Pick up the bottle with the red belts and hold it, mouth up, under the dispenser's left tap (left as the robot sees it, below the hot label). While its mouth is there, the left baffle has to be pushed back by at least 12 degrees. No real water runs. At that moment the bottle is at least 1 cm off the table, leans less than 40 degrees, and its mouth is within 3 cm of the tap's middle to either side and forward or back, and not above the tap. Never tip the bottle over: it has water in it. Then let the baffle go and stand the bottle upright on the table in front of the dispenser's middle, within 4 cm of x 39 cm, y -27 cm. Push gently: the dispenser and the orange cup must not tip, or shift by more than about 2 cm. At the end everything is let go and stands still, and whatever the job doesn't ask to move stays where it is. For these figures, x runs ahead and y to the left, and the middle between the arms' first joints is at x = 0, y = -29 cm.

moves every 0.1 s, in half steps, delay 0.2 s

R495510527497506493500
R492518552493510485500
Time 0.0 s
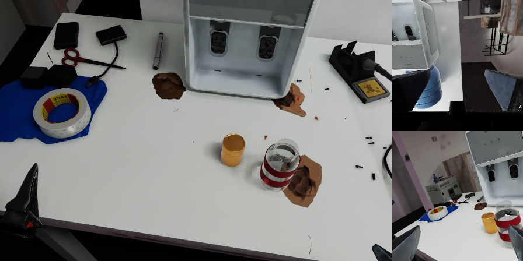C555 R551608277454497589583533545088 L438607311522496597402497522088

R497520568495518476500
R499514567503522473500
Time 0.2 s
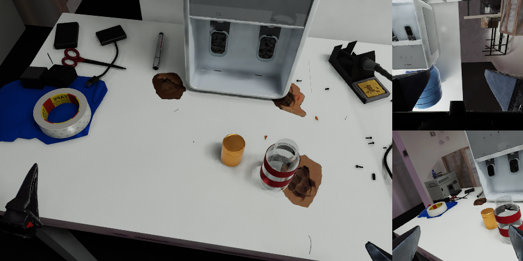C555 R549613281454506589585533541088 L438607311522496597402497522088

R501504549506518480500
R501508549504518479500
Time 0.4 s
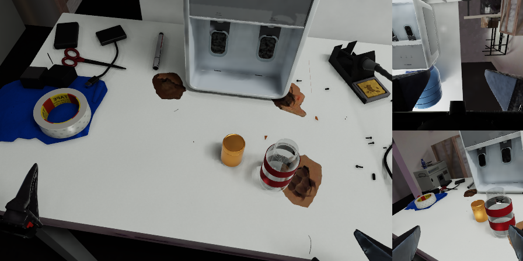C555 R548616286459511590588528537088 L438607311522496597402497522088

R497516558499520476500
R500510545501516482500
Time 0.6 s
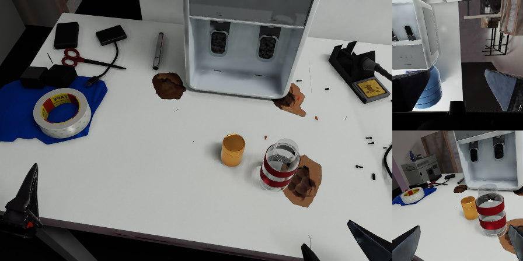C555 R548618290464515592592522533088 L438607311522496597402497522088

R502508540503516483500
R498512543501514484500
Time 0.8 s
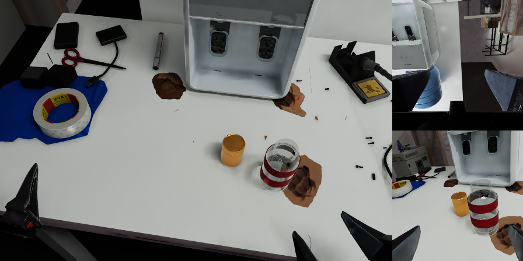C555 R547622294470520593595515527088 L438607311522496597402497522088

R498514543499514484500
R500502533502510489500
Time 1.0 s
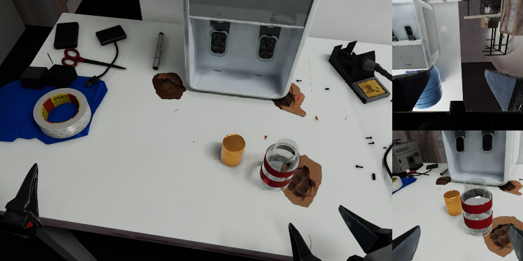C555 R547624298475523594597510523088 L438607311522496597402497522088

R499500527502508491500
R498502523503508493500
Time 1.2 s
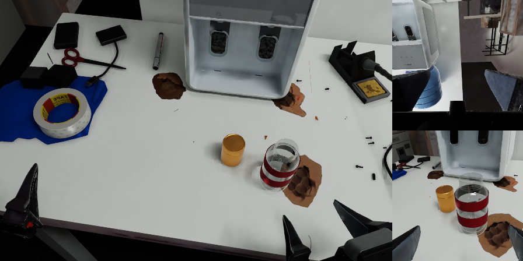C555 R546626301479526594598506520088 L438607311522496597402497522088

R498500521503506495500
R499498518504506497500
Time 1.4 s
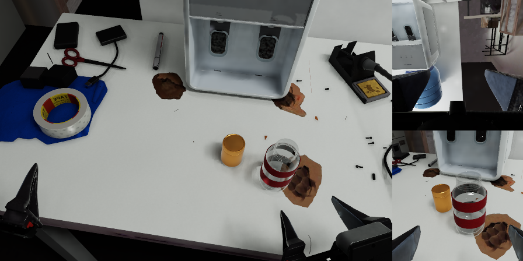C555 R546627303482528594598503518088 L438607311522496597402497522088

R499496518504504497500
R499496516503504495500
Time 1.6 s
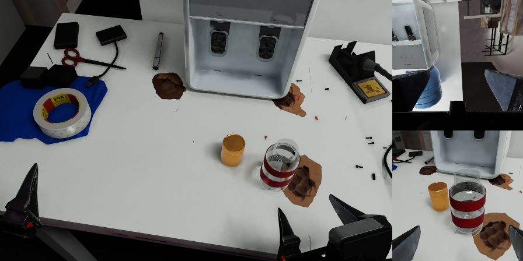C555 R545629305484529594599501516088 L438607311522496597402497522088

R499496516503504495500
R499496516504506497500
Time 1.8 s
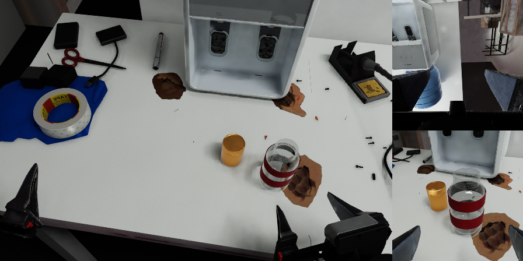C555 R545629306485529594599500516088 L438607311522496597402497522088

R500494512
R501490506
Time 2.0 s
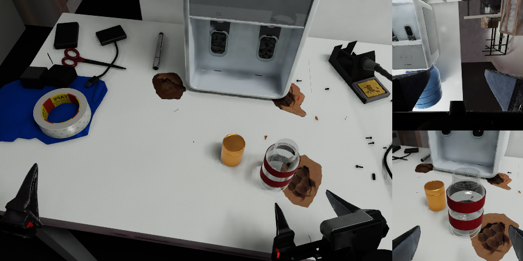C555 R545630307486530594599498515088 L438607311522496597402497522088

R501488504
R501490504
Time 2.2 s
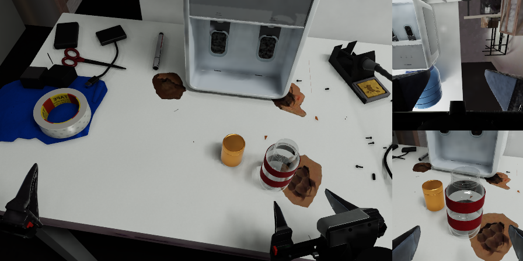C555 R545631308488530595599498514088 L438607311522496597402497522088

R501490504
R501490504
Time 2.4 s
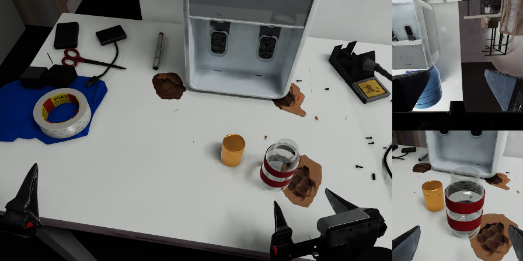C555 R545630308488530595599498514088 L438607311522496597402497522088

R500492502
R500494502
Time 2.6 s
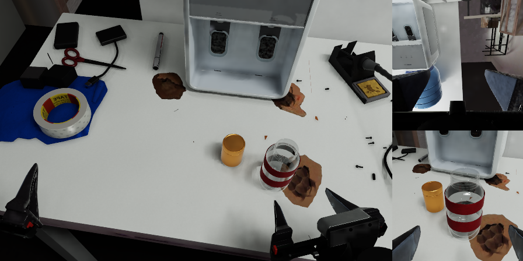C555 R545630308488529595599498513088 L438607311522496597402497522088

hold
hold
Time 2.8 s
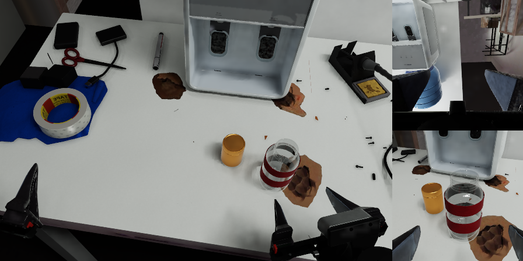C555 R545630308488529595599498513088 L438607311522496597402497522088

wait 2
R495508525
R489518549
R486522564502498500500
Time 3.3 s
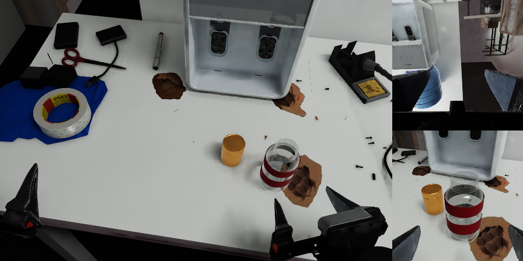C555 R545629309488528595599498513088 L438607311522496597402497522088

R485518560504498501500
R487514551506498501500
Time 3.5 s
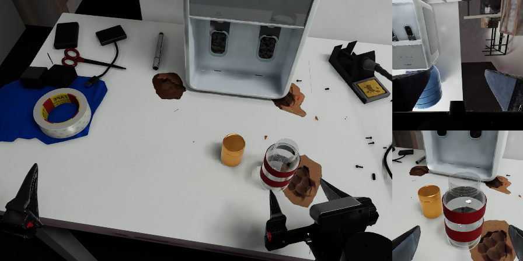C555 R544632314489529595599498512088 L438607311522496597402497522088

R492508530
R494506523
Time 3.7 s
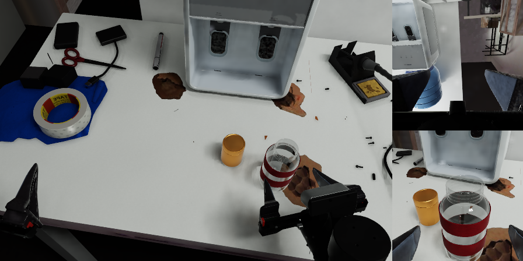C555 R542634321488527596599498513088 L438607311522496597402497522088

R492506524
R492508524
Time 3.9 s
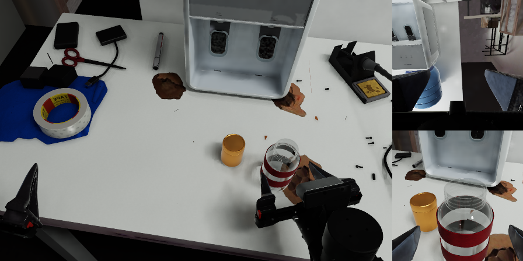C555 R542634323488526596599498513088 L438607311522496597402497522088

R494508520
R495510515
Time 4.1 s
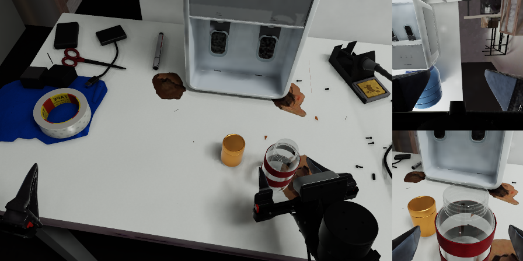C555 R541634326488525596599498513088 L438607311522496597402497522088

R496510513
R496508513
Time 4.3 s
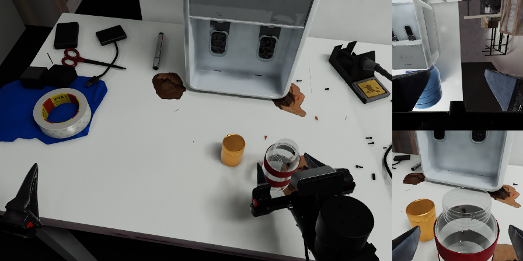C555 R541634328488525596599498513088 L438607311522496597402497522088

R496508513500498500500
R496512511
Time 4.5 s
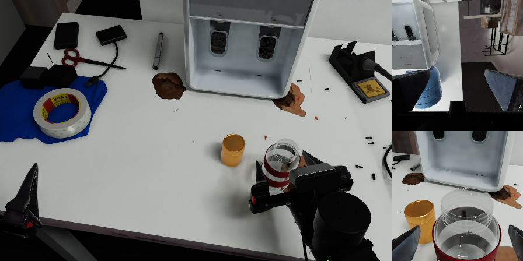C555 R540634329488525596599498513088 L438607311522496597402497522088

R497508507498498500460
R496504503500498500460
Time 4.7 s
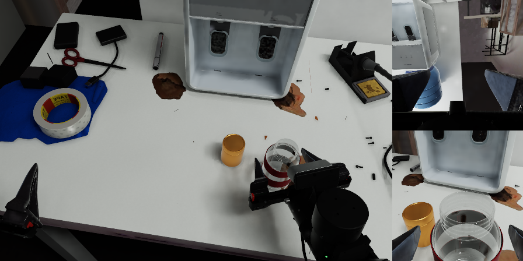C555 R540635330488525596599498513088 L438607311522496597402497522088

R498506498498498498460
R500506498498498498460
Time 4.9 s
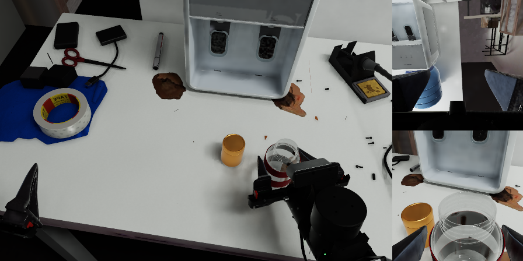C555 R540635331488524596599498513062 L438607311522496597402497522088

R500506498498498498460
R500506498498498498460
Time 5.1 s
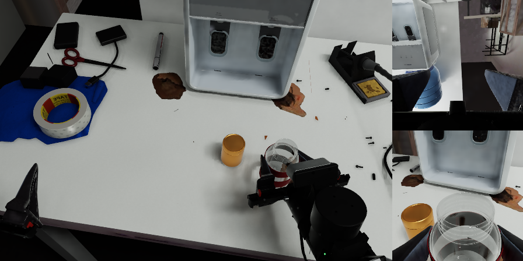C555 R540635331488524596599498513062 L438607311522496597402497522088

R500506498
R500506498
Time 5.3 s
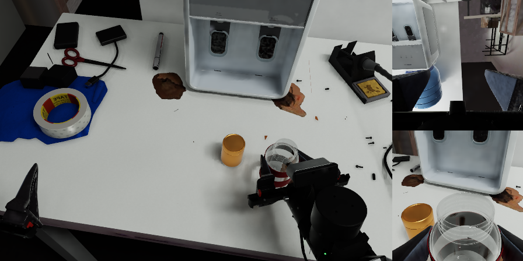C555 R540635331488524596599498513062 L438607311522496597402497522088

R500506498
R500506498
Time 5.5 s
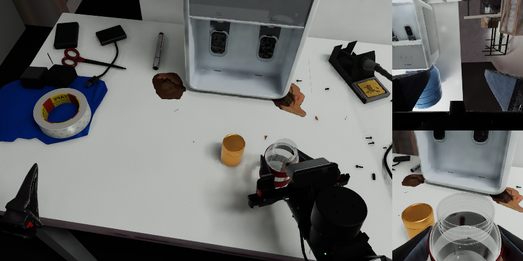C555 R540635331487524596599498514062 L438607311522496597402497522088

R500506498
R500506498
R500506498
R500504498
R500504498
R502504498
R502504500
R500504500
R500504498
R500504498
R502504500
R502504500
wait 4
R510488519
R518476539
R518468560498502500490
R507458570500502502490
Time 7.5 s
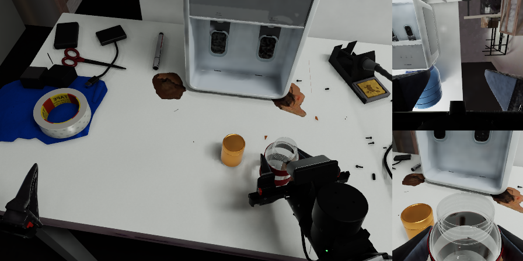C555 R541635333487526596599498515062 L438607311522496597402497522088

R497452570
R483452570505500505490
